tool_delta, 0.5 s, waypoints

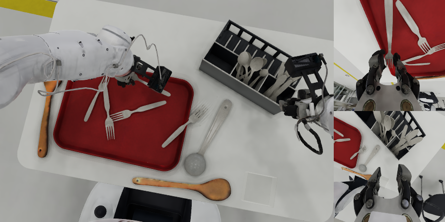R 309 766 153, -16 92 35, 97 8 23, 45. L -100 918 262, 14 99 4, -45 10 -89, 21. Camera 998, 0 99 17, 100 0 0

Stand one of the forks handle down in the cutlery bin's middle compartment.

R500500500500500500501 L596449462532476558479
